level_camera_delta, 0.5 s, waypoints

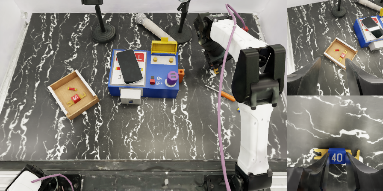R 308 690 474, 63 77 10, 15 0 -99, 28. L -360 336 215, 28 31 91, 96 -4 -29, 42. Camera 717, 0 91 42, 100 0 0

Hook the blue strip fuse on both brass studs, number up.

R470323489506464500472 L500500500500500500501
